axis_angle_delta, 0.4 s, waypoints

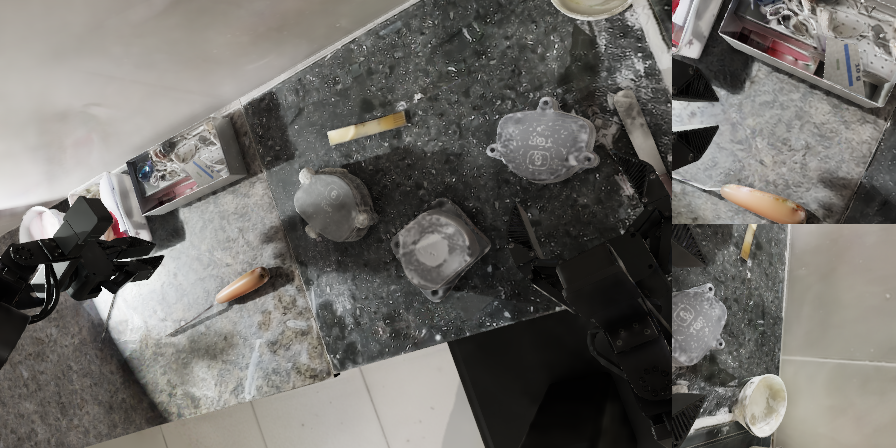R 279 -216 165, 83 14 -54, 16 -99 -2, 103. L 378 428 108, 0 0 -100, -91 -42 0, 21. Camera 246 -295 851, 9 45 -89, -31 -83 -46

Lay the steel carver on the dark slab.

left position: -2.8 15.8 0.0; rotation: -0.01 -0.02 1.00 13.7
